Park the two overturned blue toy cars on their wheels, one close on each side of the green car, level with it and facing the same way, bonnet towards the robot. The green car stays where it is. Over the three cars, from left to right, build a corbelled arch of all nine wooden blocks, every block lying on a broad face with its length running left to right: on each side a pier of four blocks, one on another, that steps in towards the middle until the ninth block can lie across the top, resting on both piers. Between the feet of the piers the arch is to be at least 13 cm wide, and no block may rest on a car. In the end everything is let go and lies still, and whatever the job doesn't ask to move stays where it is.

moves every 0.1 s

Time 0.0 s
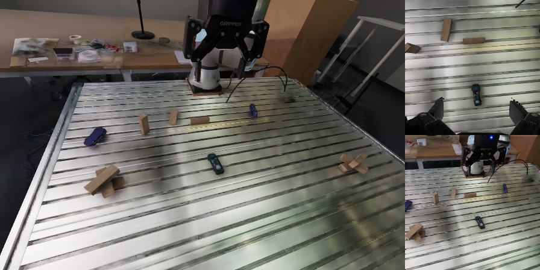C546 R510547330504600505598495521087

R492503501502505501500
R484506501503510502500
R465514502507521503500
R453519502509528502500
R442525504512536501500
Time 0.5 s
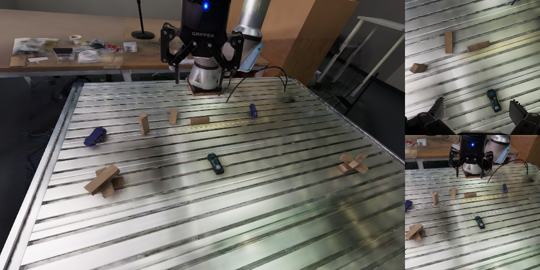C546 R497553331504599513600497493087

R440526504513537500500
R439527504514538498500
R439527503513538496500
R439528503512538494500
R439529503511538493500
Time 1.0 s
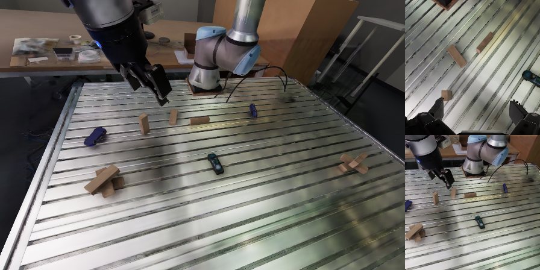C546 R473564332519595526581500442087

R439529503509538491500
R440528503508538490500
R440528502506538489500
R440529502506538488500
R440532502504538488500
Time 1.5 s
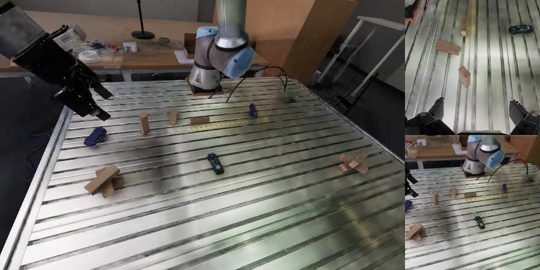C546 R442579333551585514527500404087

R441535502502537487500
R446537501500534488500
R449538501500532489500
R463530500500523492500
R473522501499516495500
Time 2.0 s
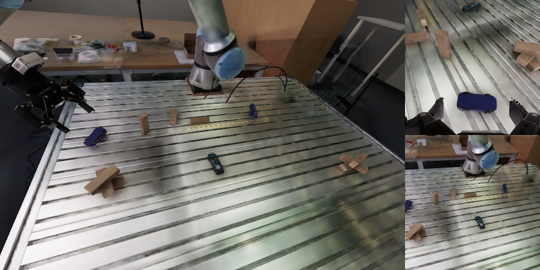C546 R421594334565575488481501402087

R488510500499507498500
R494505500500503499500
hold
hold
hold
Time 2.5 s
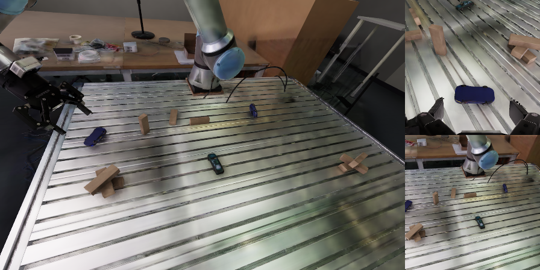C546 R418596334565574484475500403087

hold
R506507499
R512514498
R519522496500501500500
R520524495
R517520496
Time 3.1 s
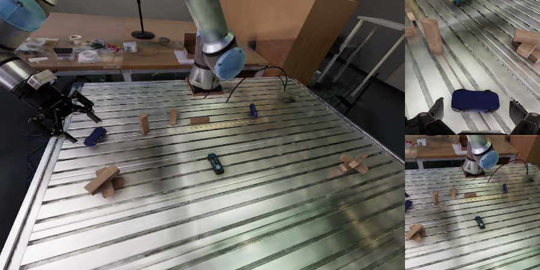C546 R424604333565574483475500403087

R513514497
R508508498
R506506499
R503503500
R502502500
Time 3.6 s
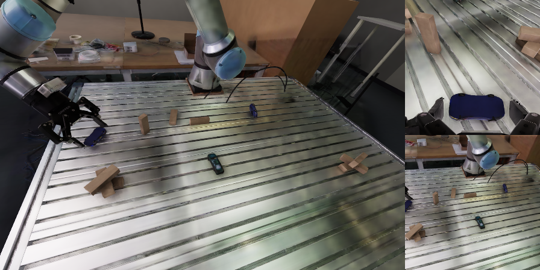C546 R427607332565574483475500403087

hold
hold
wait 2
R500500500500500500460
R500499500500500500460
R500499500500500500460
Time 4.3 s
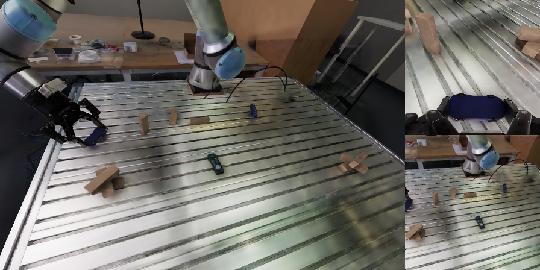C546 R427607332565574483474500403074

R500498500500500501460
R501489500500500501460
R501480500500501501460
R511462498502508505490
R520449497503515509490
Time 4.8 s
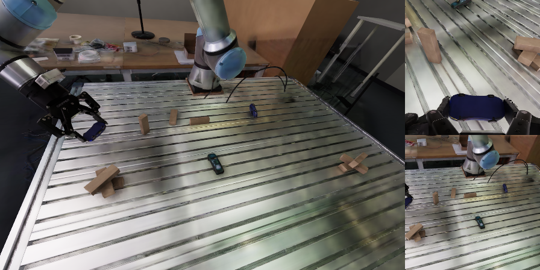C546 R430598332561577481469501405073

R538451495507526516490
R549463495509533519490
R558479494514539521490
R558487495516540520490
R560493495519540517490
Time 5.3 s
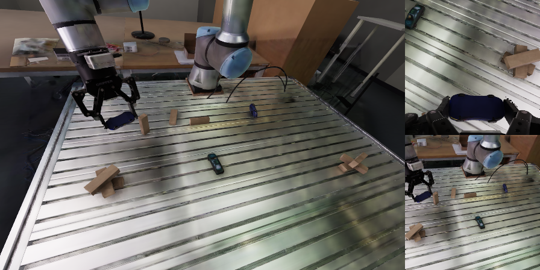C546 R453586329522594475423501436073

R560492496520540515490
R561492496523540511490
R561492496524541509490
R561492496525540505490
R561492496525540503490
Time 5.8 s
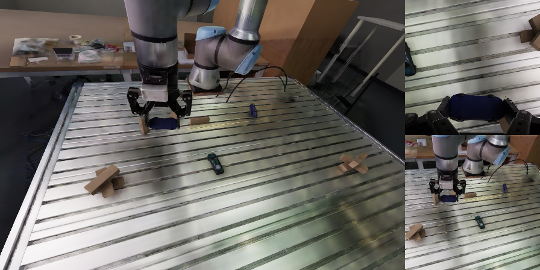C546 R479583328500600503401501489073

R562492496526540499490
R563492496526541496490
R564494496524541492490
R564497495523541489490
R564508495520540486490
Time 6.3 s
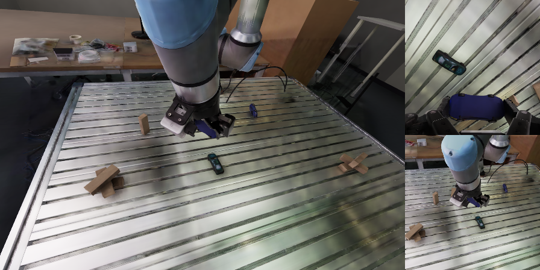C546 R508580326522590536415500552073

R563518494519539484490
R556532495515534484490
R548541495512531484490
R533537497507521489490
R522528497505515493490
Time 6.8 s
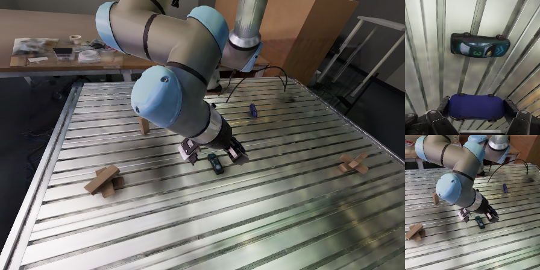C546 R534595324563571532454500589073

R508513499502506497490
R503506500501503498490
hold
hold
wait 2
R499506499
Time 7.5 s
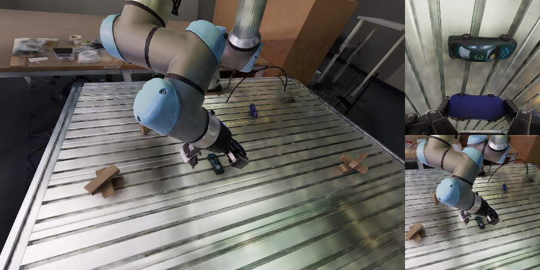C546 R535597324566569531458500591073

R500512499
R500517500
R500518501
R500515501
R500511500
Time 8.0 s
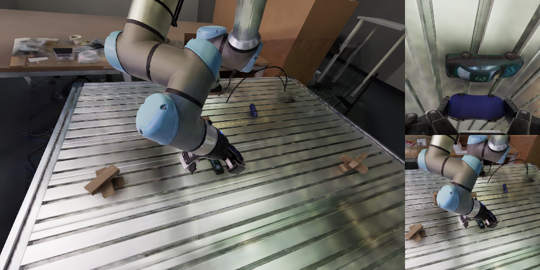C546 R535604324566569531458500591073

R500507500
R500505500
R500503501500499500514
R500501501500499500514
R500501501500499500514
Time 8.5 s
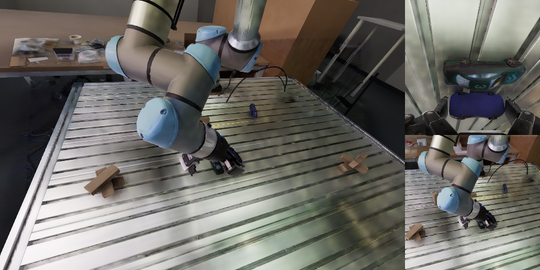C546 R535606324566569531457500590078

R500500499500500500509
hold
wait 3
R501495500498500503500
R501489501496501507500
R502486501490502521500
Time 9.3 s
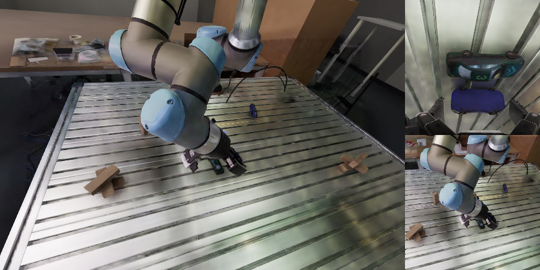C546 R535604324563572530457500591087

R503488501486502531500
R505491501482503541500
R504494502481503544500
R505495502480504547500
R504496502480503547500
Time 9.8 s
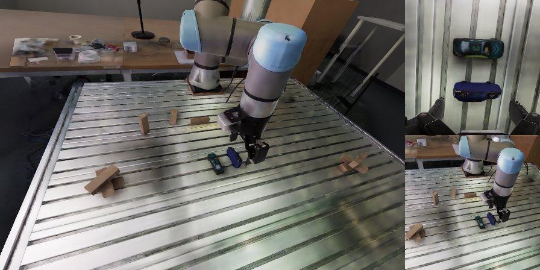C546 R537600324501600501462500593087

R505497502481503547500
R504498502482503547500
R504499502484503544500
R504499501484503541500
R504499501489502530500
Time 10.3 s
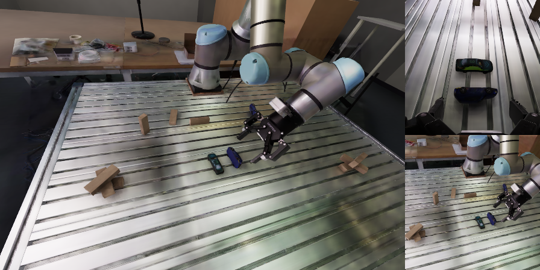C546 R539600325441578479467499594087

R503499501492501521500
R501499501497501509500
R500500501499500504500
hold
hold
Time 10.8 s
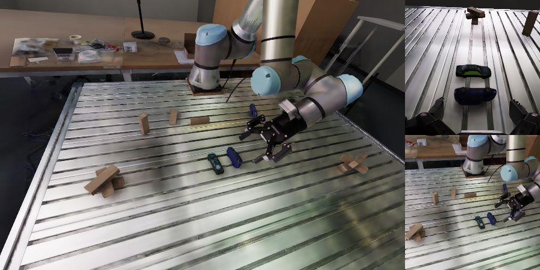C546 R540600326427564475467499595087

hold
hold
R494505498
R489509496
R484515495
R483515495500499500500
